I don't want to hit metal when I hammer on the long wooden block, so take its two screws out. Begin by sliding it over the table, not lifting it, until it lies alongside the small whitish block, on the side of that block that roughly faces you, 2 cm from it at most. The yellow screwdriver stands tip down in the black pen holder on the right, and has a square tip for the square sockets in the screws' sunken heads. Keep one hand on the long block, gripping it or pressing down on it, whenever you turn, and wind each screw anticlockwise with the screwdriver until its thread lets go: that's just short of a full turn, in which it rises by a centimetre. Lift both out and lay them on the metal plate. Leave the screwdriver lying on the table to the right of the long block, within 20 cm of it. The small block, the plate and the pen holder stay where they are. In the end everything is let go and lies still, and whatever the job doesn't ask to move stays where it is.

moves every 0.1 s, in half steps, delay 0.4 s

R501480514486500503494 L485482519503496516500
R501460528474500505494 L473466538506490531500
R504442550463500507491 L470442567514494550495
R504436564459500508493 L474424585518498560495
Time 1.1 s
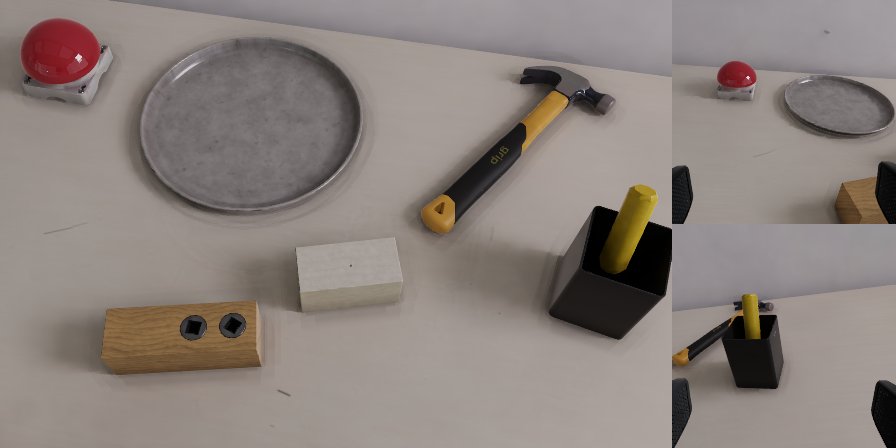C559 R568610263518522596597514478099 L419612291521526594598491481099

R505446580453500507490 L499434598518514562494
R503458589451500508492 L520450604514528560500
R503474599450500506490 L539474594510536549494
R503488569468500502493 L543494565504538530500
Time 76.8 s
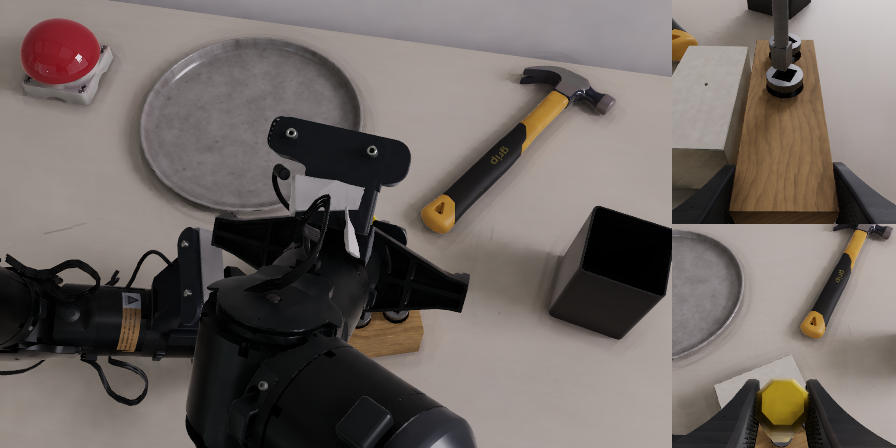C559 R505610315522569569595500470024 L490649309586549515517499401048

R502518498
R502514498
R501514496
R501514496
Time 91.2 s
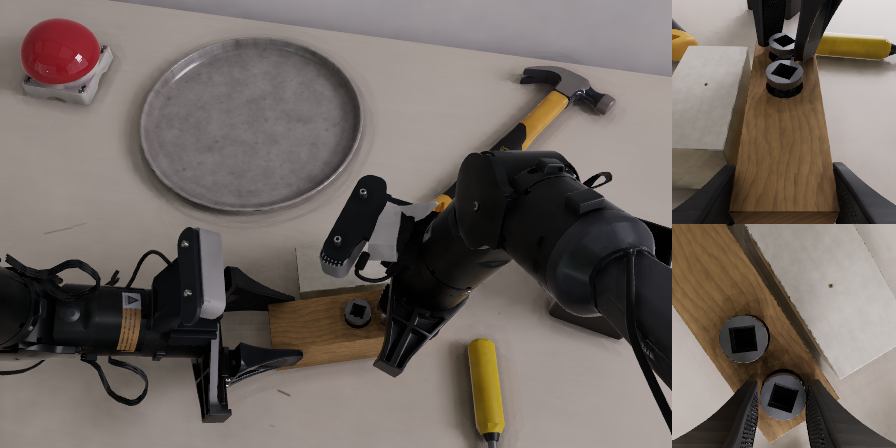C559 R514644313477597510544502590024 L490649309586549515517499401048

R500500500500500500495
R500500500500500500505
hold
hold
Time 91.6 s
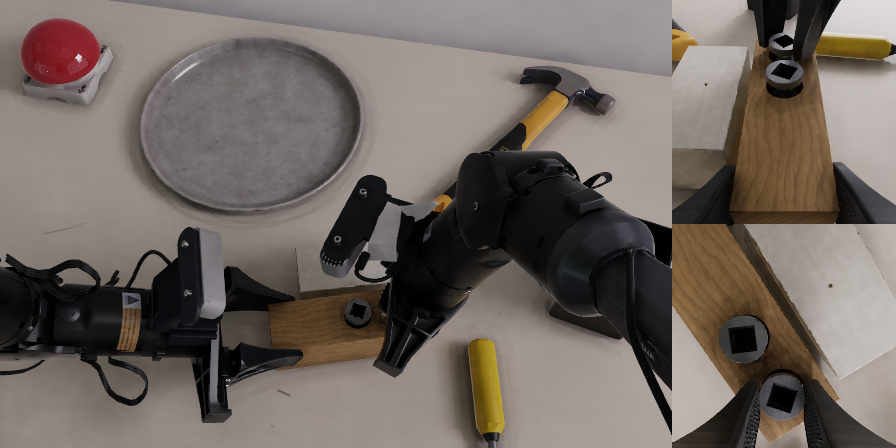C559 R514644313477597510544502590024 L490649309586549515517499401048

R500494500
R500488500
R500486500
R500480500
R500474500
R500470502
R500468502
R500464502
R500462502
R500462502
R500462502
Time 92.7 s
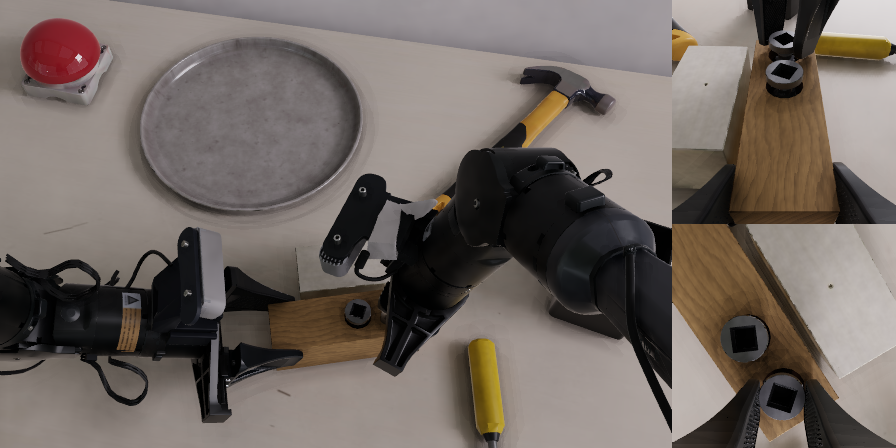C559 R514643313477597509544502590024 L490649309586549515517499401048

R500462502
R500462502
R500462502
R501464504
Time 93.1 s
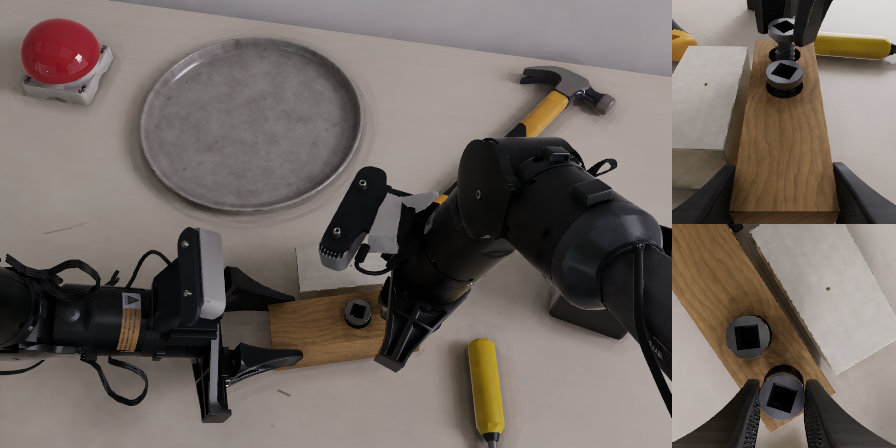C559 R514640313477597509544502590024 L490649309586549515517499401048

R501464504
R503462504
R502464502
R502470502
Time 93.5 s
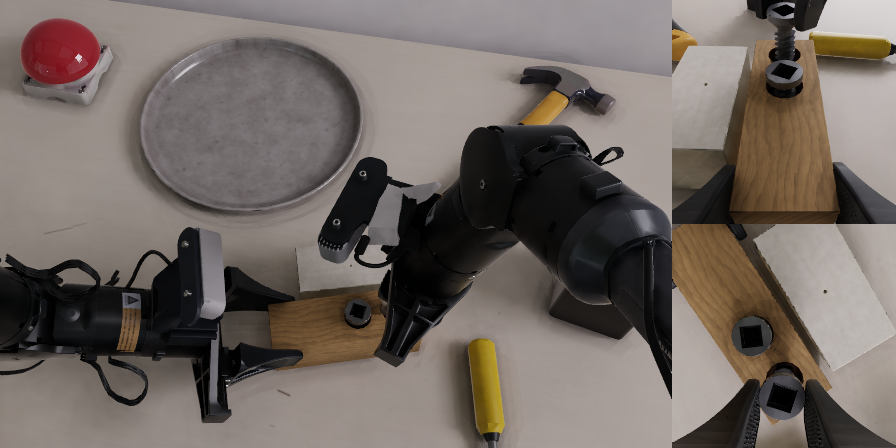C559 R514637313476597509544503590024 L490649309586549515517499401048

R502476502
R502478502
R502480502
R502482502
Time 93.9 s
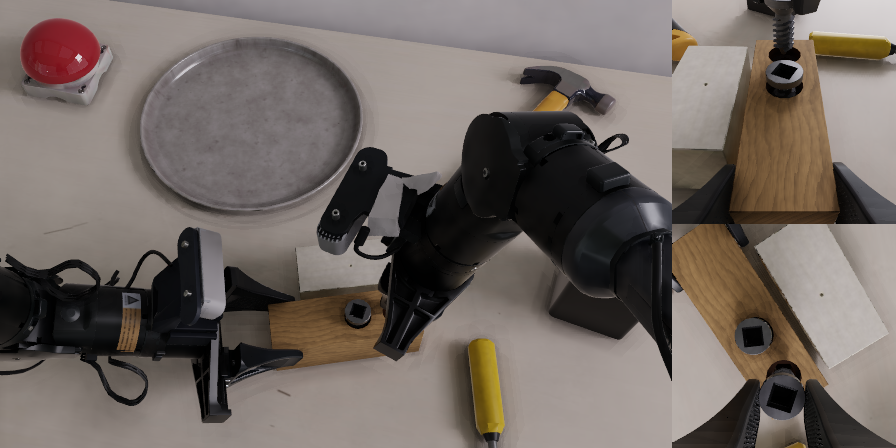C559 R514635313476597509544503590024 L490649309586549515517499401048

R502490502
R500496502
hold
hold
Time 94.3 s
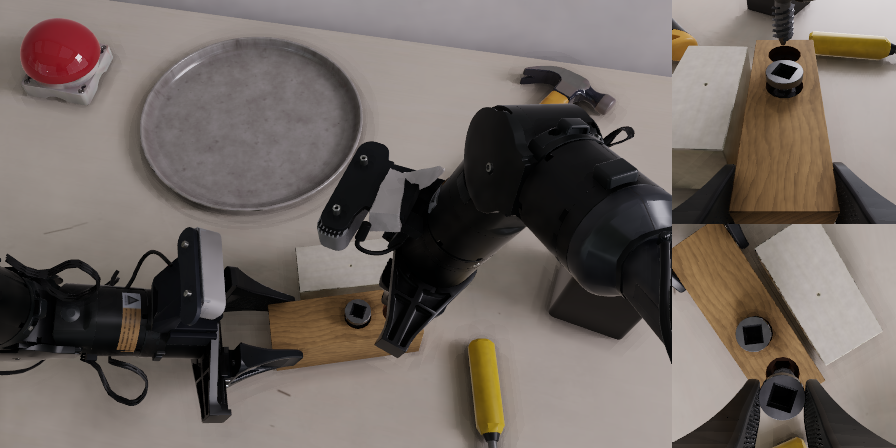C559 R514633313476597510544502590024 L490649309586549515517499401048

hold
hold
R497492515503518504500
R494484532506536509500
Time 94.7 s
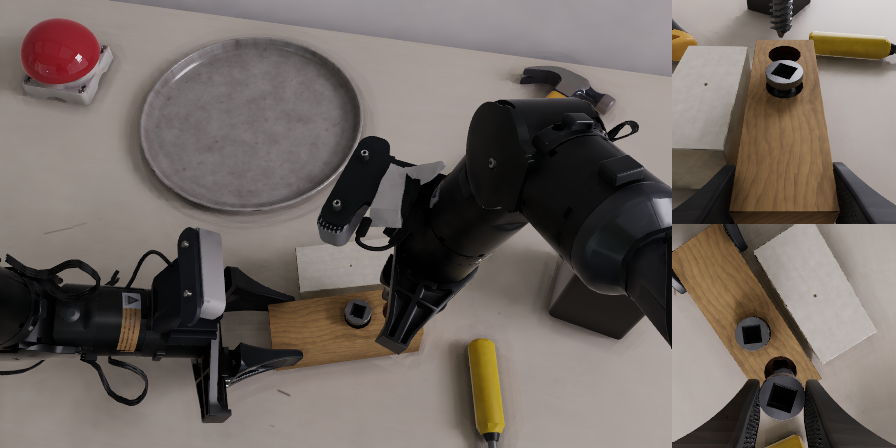C559 R514632313476597510544501590024 L490649309586549515517499401048

R492478553511554514500
R487474572516564517500
R482480593525566524500
R476488609532564526500
R463508625538554529500
R451520638545546530500
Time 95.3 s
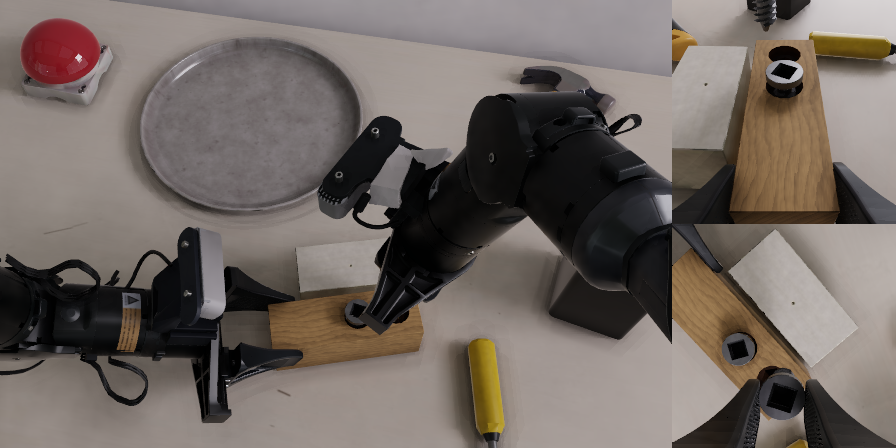C559 R513629320475594522569502573024 L490649309586549515517499401048

R432532642550532529500
R417540640552522528500
R401546627554510528500
R388550614554502528500
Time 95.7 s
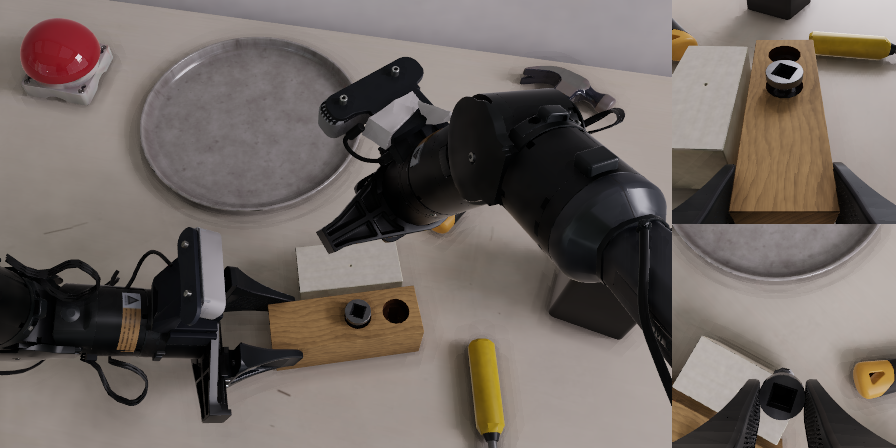C559 R506630340472583548587501549024 L490649309586549515517499401048

R396550592549498523500
R406550573543496520500
R440542546529498515500
R467534527518498511500
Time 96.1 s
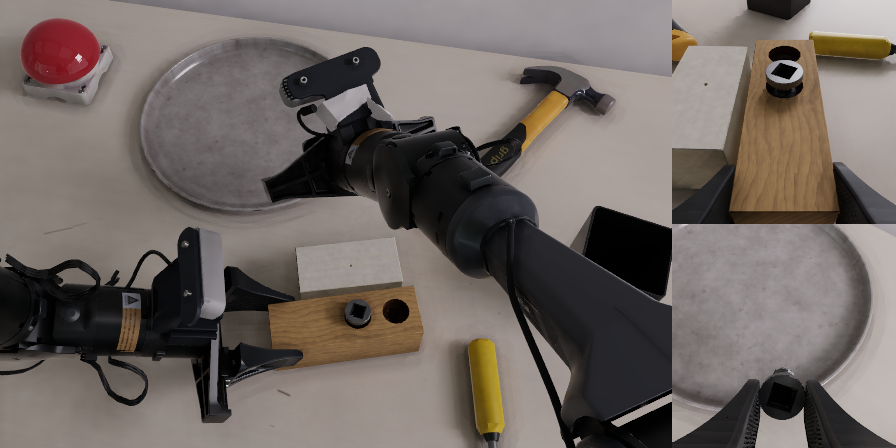C559 R490641359466563570590501544024 L490649309586549515517499401048

R489522516513498506500
R496510513509500504500
R500508508507500503500
R501508506
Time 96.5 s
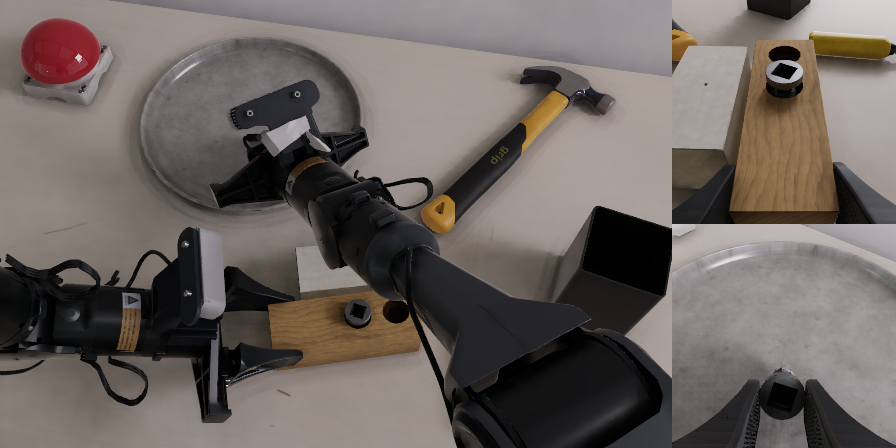C559 R480650366460551576589501546024 L490649309586549515517499401048

R503508504
R503508504
R503508504
R503508504
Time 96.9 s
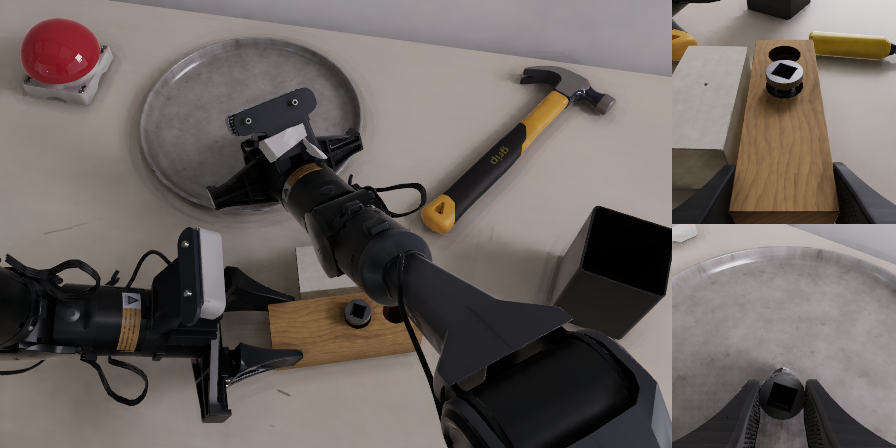C559 R479650367460549577589501546024 L490649309586549515517499401048

R503508504
R504506501
R504506501
R504506499
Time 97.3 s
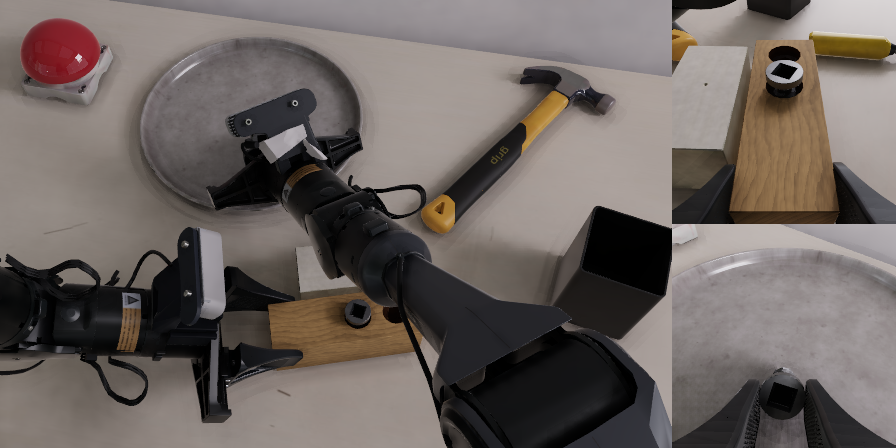C559 R479650367459548578589501546024 L490649309586549515517499401048

R504506499
R504506499
R504504499
R504504499
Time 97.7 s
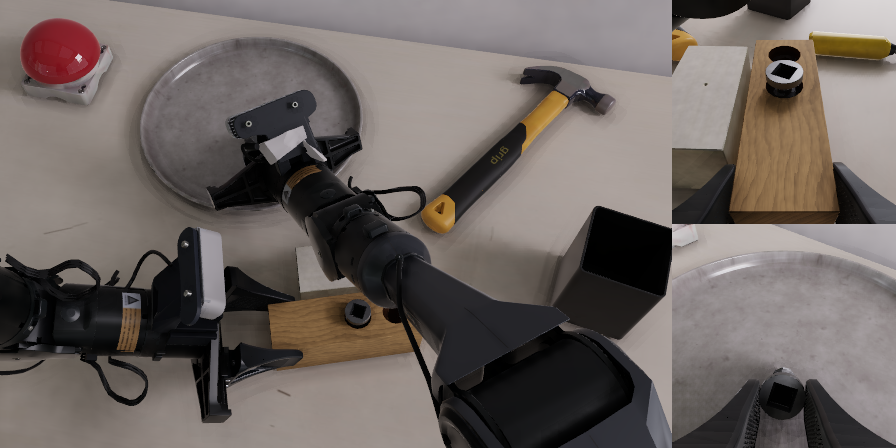C559 R479650367459547579589501546024 L490649309586549515517499401048

R502504500
R502504500
R502504498
R502504498
R500504500
R500504498
hold
R500502500498500500514
R502504500498500500514
R500502498498500500509
R498494498
R494488501
R494488501
R496488501
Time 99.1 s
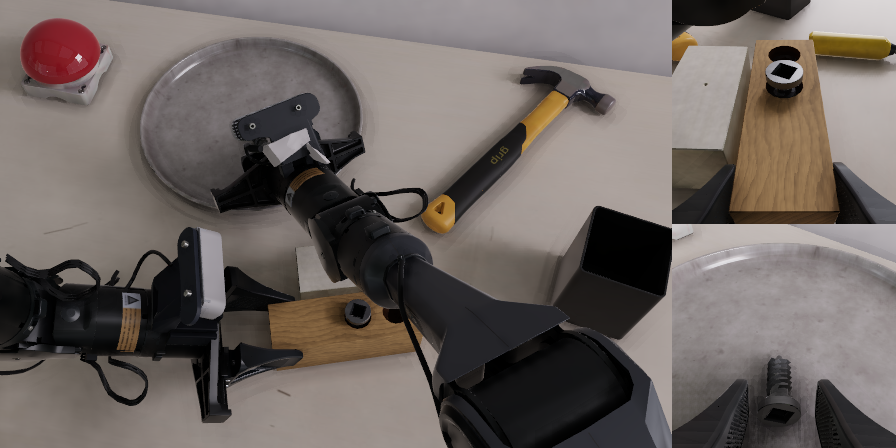C559 R480652367460548578589502545037 L490649309586549515517499401048

R498466500
R500444498502500500500
R523428481491502496500
R546422463484504489500
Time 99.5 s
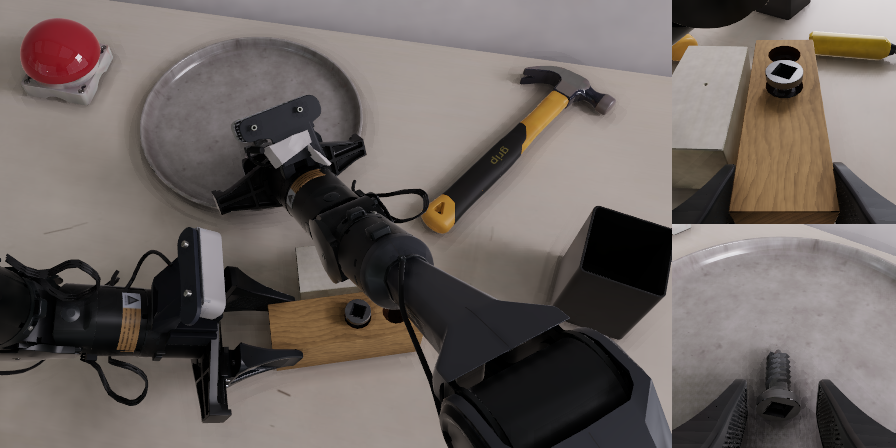C559 R480653367460549578589501545038 L490649309586549515517499401048

R577434434471506485500
R598448416462506481500
R599462393455504476500
R590472378451500477500
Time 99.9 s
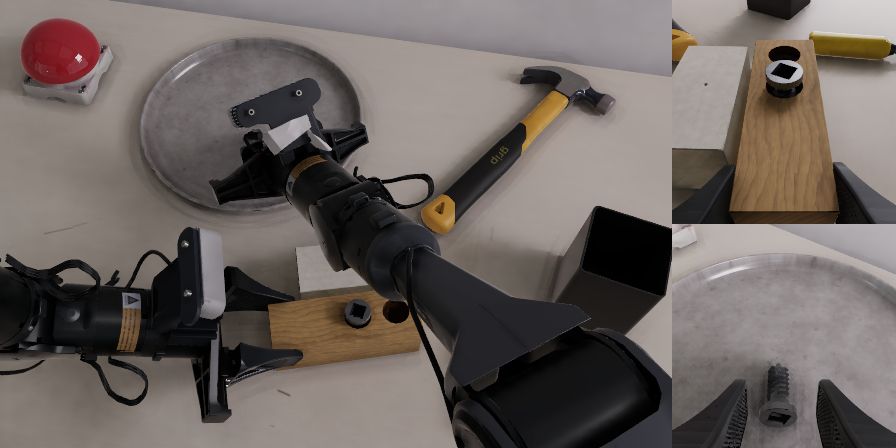C559 R482643364461553576589501545038 L490649309586549515517499401048

R569482362450494475500
R554490351450488473500
R537502344450482473500
R524508342450476471500
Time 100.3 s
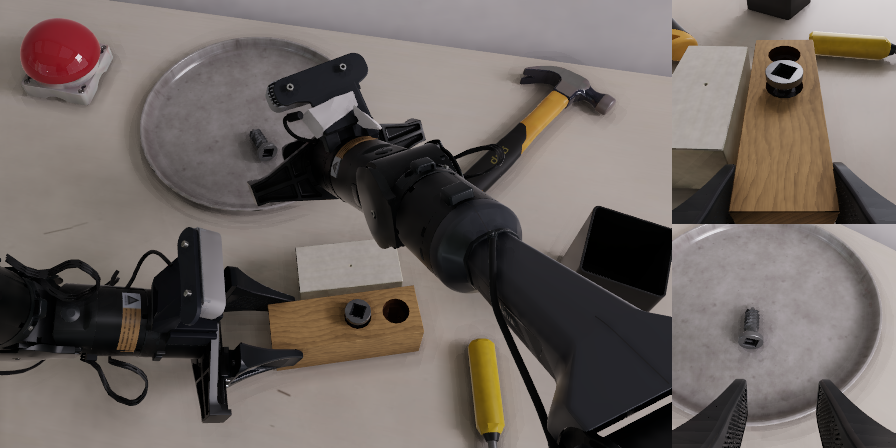C559 R498634348471573562591500542038 L490649309586549515517499401048

R514512361456474474500
R507512378461474477500
R506508426477482486500
R503504461488490492500
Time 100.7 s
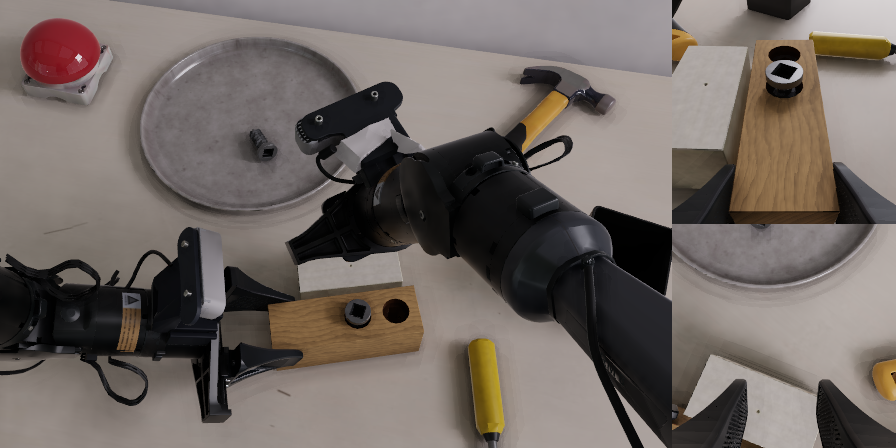C559 R506632321480592534586500551038 L490649309586549515517499401048

R501502485495494497500
R498500492
R499500494
R497500494
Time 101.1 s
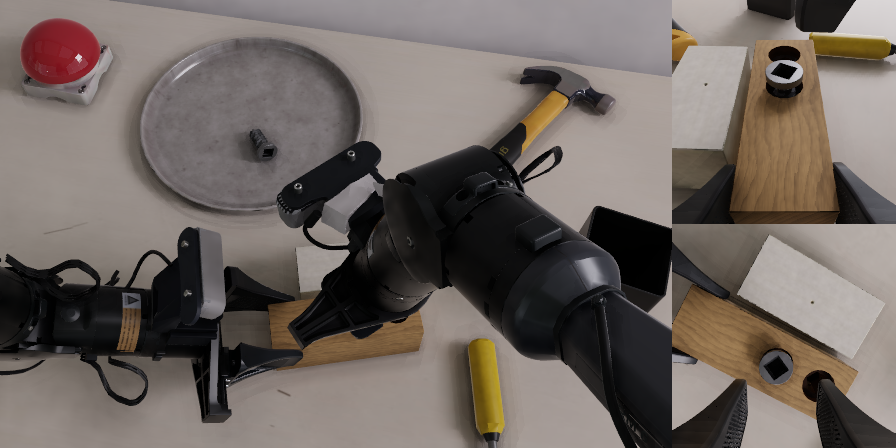C559 R507633310485597520581500558038 L490649309586549515517499401048

R497500496
hold
hold
R496514503503490504500
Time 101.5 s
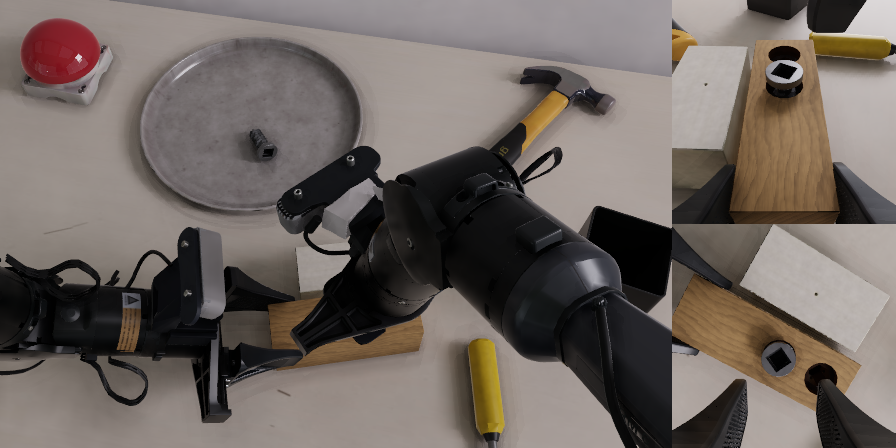C559 R507633309485597520581500559038 L490649309586549515517499401048

R493532507505480505500
R488546511507474507500
R487552519508474509500
R491550518505484505500
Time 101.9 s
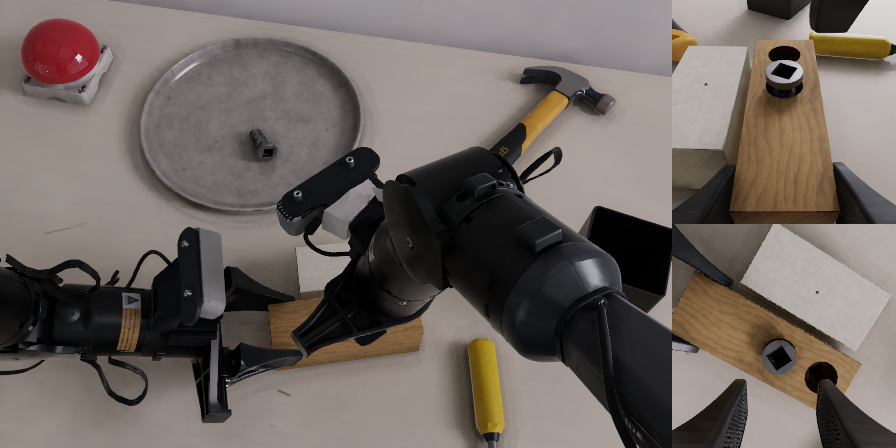C559 R507633309485597519580500561038 L490649309586549515517499401048

R495542515503492504500
R498528511
R500518508
R502512508
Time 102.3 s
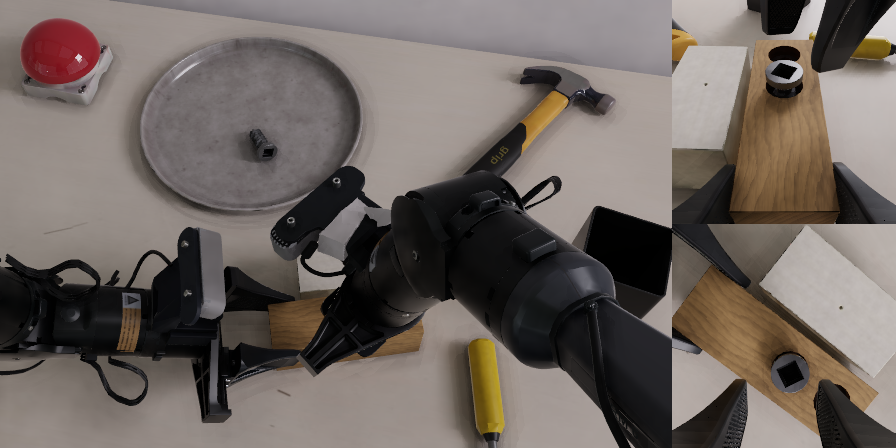C559 R505640310479596519569501573038 L490649309586549515517499401048

R503512507
R503512507
R503512506
R503510506500502500495
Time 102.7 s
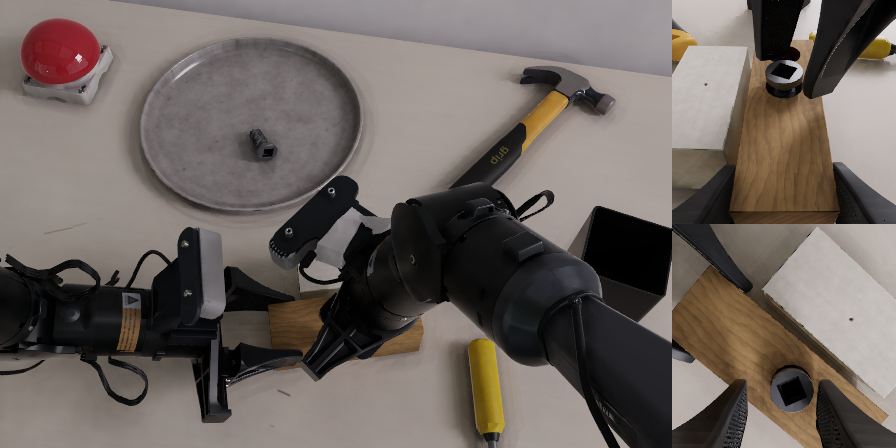C559 R504642310478596519568501574038 L490649309586549515517499401048

R502506502500502500495
R500502502500502500490
R500500502500502500490
R500500500500500500490
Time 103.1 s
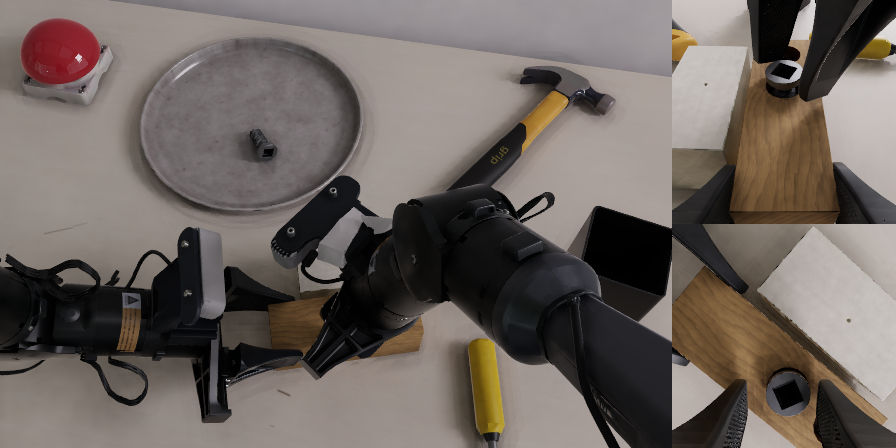C559 R505643311478596520568501573036 L490649309586549515517499401048

R500500500500500500490
R498500500500500500490
R498500498500500500495
R500500500500500500495
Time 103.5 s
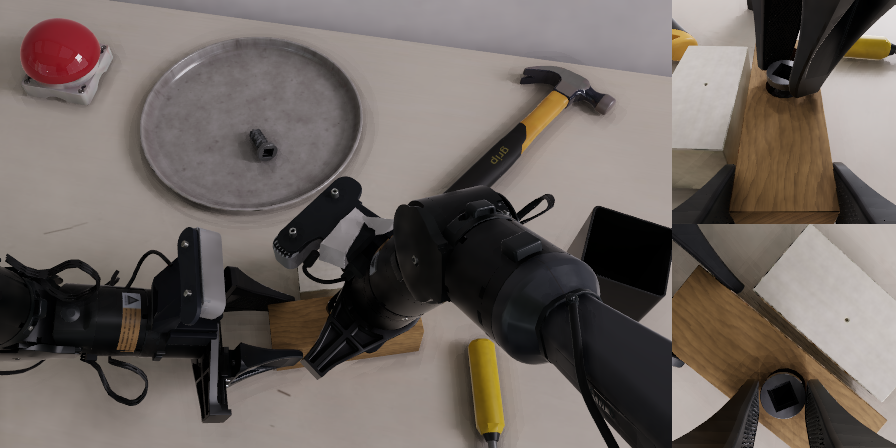C559 R505643311478595520569501573024 L490649309586549515517499401048

R500500500500500500495
R498500498500500500505
hold
hold
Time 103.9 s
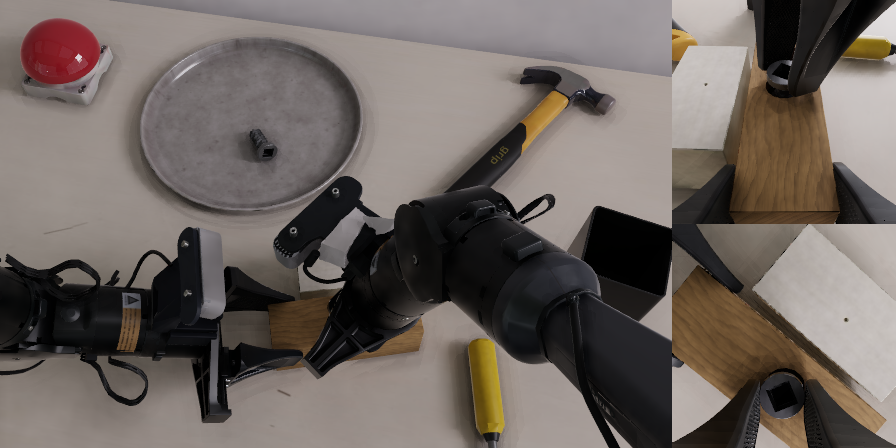C559 R505643311478595520569501573024 L490649309586549515517499401048

R500494500
R500488500
R500484500
R498480500
R500474498
R500472498
R500468498
R498464500
R498464500
R498462500
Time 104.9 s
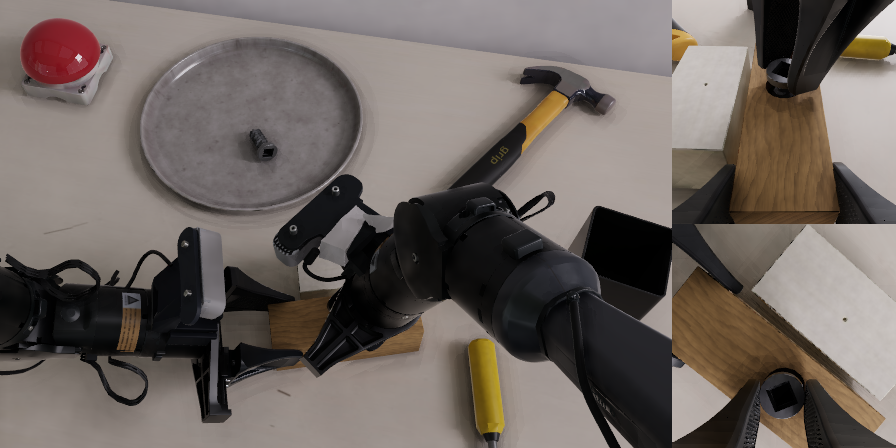C559 R505643311478596519569501572024 L490649309586549515517499401048

R498462500
R500462500
R500462500
R500462500
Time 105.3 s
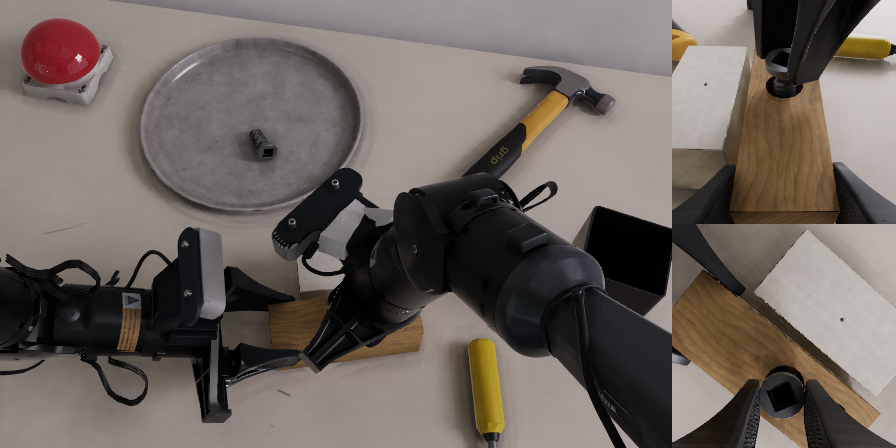C559 R505640311478596519569502572024 L490649309586549515517499401048

R500464500
R500464500
R500464500
R500464502
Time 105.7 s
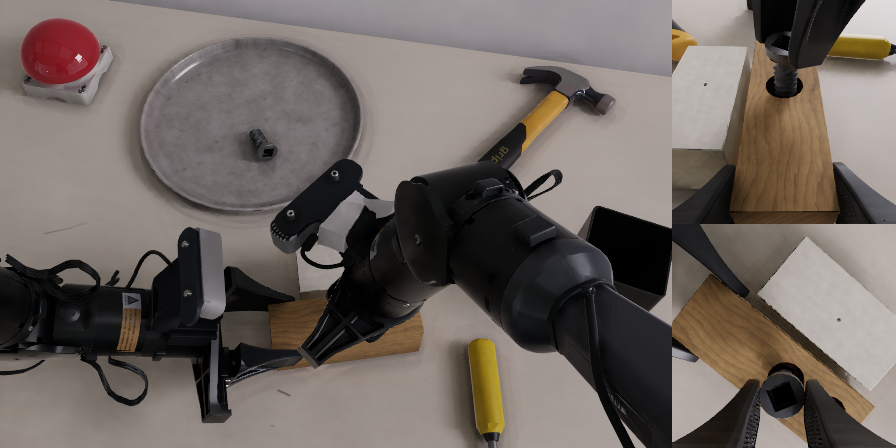C559 R505637311478596518569502572024 L490649309586549515517499401048

R500470502
R500476500
R500478500
R500480500
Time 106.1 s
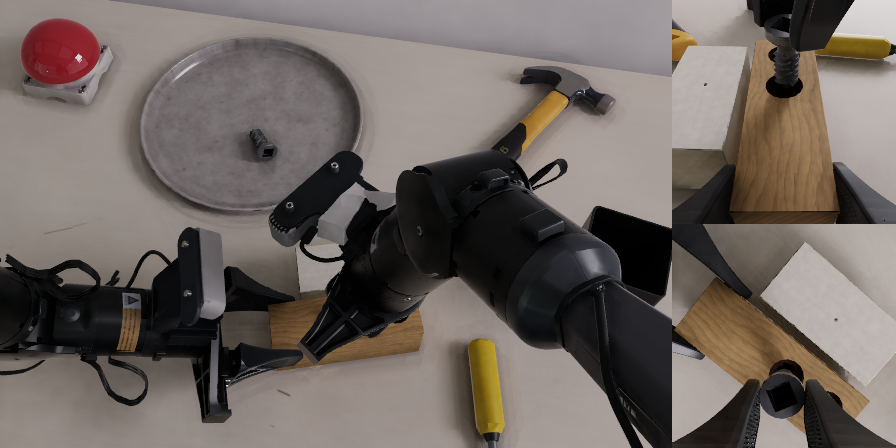C559 R505634311478596518569502572024 L490649309586549515517499401048

R500484502
R500490502
R500496500
hold
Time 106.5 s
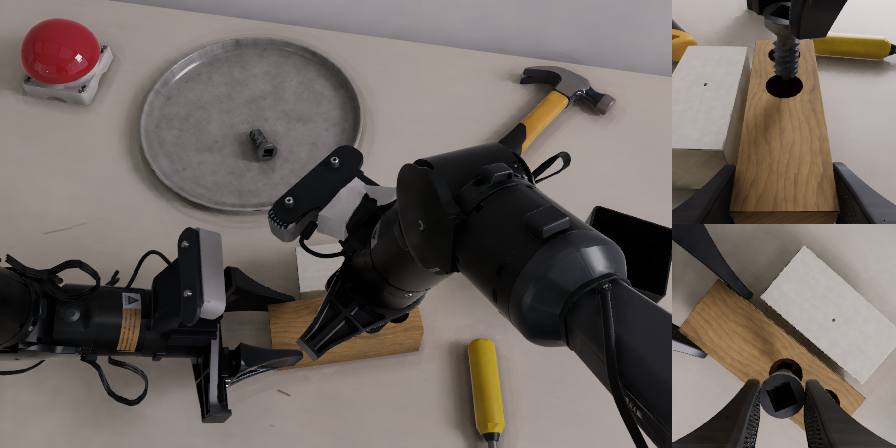C559 R505633311478596519569502572024 L490649309586549515517499401048

hold
hold
R498488531507514507500
R498474562515528513500
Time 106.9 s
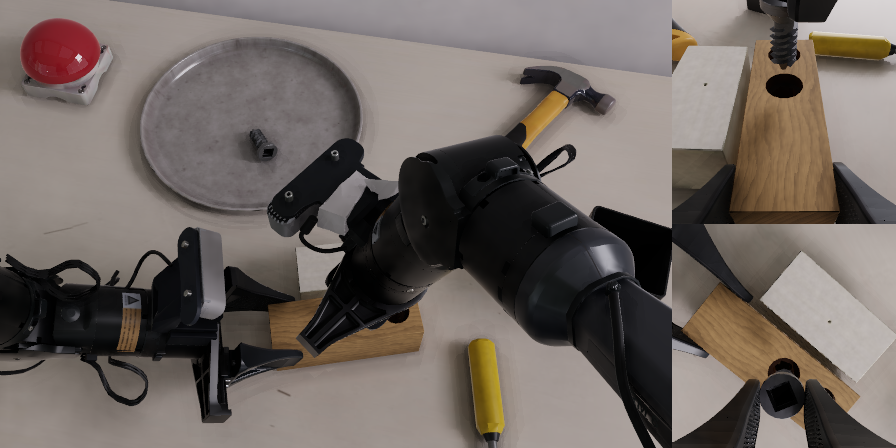C559 R505631312478595520569501572024 L490649309586549515517499401048

R496474603527540523500
R497482631536548528500
R495504650542544528500
R490520659544538528500
R480534661548530527500
R474542658548524525500
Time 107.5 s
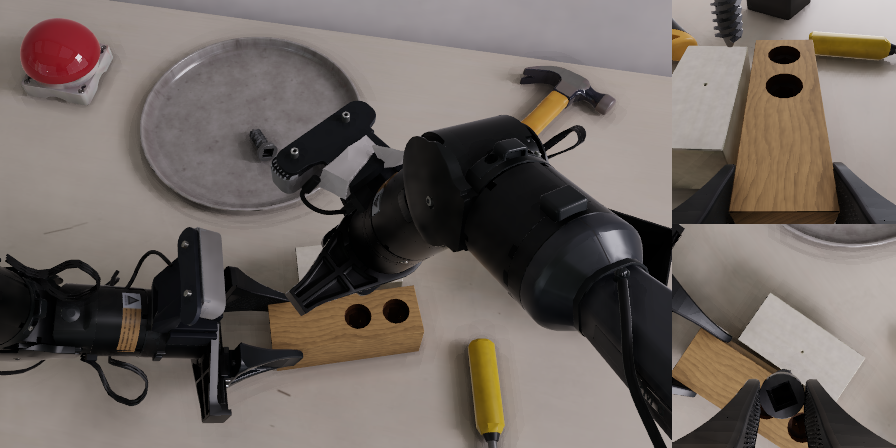C559 R503627326473588538583501556024 L490649309586549515517499401048

R464552652550516525500
R457556645549512523500
R461558622547506519500
R466558598540504517500
